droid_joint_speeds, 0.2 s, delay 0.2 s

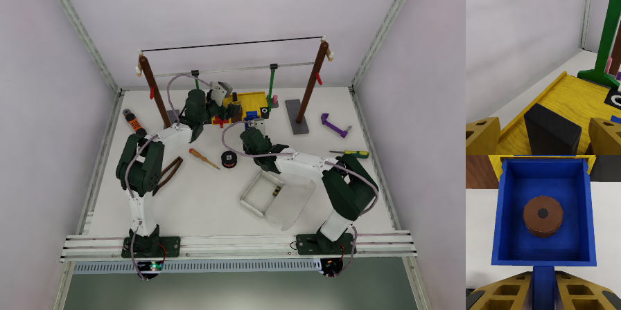R joints 43 96 58 -7 30 26, 373 -71 112, 78 5 -62, 8 -100 1, 13. L joints -24 114 76 27 24 8, 503 10 206, 65 -74 -17, -75 -65 -5, 65. Camera -172 10 950, 50 0 -87, -1 -100 -1

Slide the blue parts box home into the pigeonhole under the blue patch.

[0.00, -0.01, -0.01, 0.00, 0.00, 0.00, 1.00, 0.00, 0.00, -0.01, 0.01, 0.00, 0.00, 0.29]
